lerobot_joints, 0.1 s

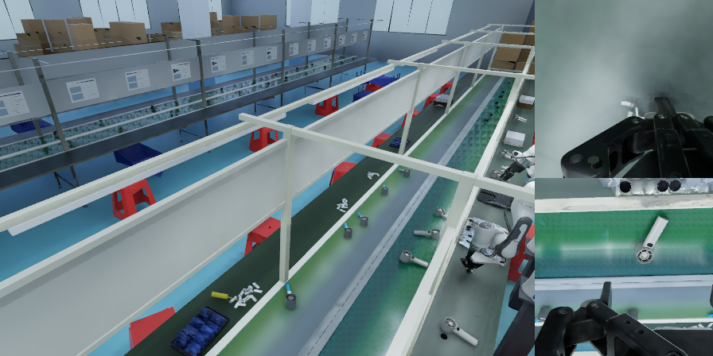R joints -4 -62 -7 -161 -2 125 -8, 345 -273 393, 45 1 -89, 2 100 2, 88. L joints -10 6 15 -166 -16 170 81, 331 274 17, -1 -1 -100, 87 49 -1, 2. Camera 415 2119 1449, 54 -68 -49, -78 -62 0
{"right_j1.pos": -4.4, "right_j2.pos": -62.2, "right_j3.pos": -6.6, "right_j4.pos": -160.7, "right_j5.pos": -2.1, "right_j6.pos": 125.5, "right_j7.pos": -7.7, "right_grip.pos": 100, "left_j1.pos": -9.8, "left_j2.pos": 6.0, "left_j3.pos": 15.3, "left_j4.pos": -165.8, "left_j5.pos": -16.3, "left_j6.pos": 170.1, "left_j7.pos": 80.7, "left_grip.pos": 2}

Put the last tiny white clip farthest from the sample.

{"right_j1.pos": -4.4, "right_j2.pos": -62.2, "right_j3.pos": -6.6, "right_j4.pos": -160.7, "right_j5.pos": -2.1, "right_j6.pos": 125.5, "right_j7.pos": -7.7, "right_grip.pos": 100, "left_j1.pos": -11.4, "left_j2.pos": 2.1, "left_j3.pos": 19.0, "left_j4.pos": -166.7, "left_j5.pos": -8.3, "left_j6.pos": 167.3, "left_j7.pos": 75.3, "left_grip.pos": 0}
